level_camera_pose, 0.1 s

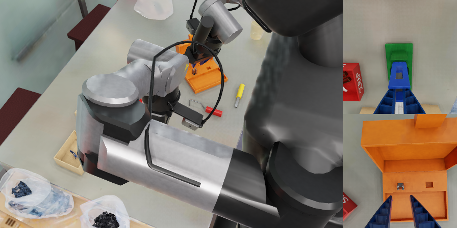R 92 859 806, -15 94 30, 90 0 44, 27. L -36 799 497, -1 100 0, -28 0 -96, 9. Camera 937, 0 82 57, 100 0 0
R523715452485594530590500544027 L491700374499600500472500404009

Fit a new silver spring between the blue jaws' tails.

L491702374500600500472500404000
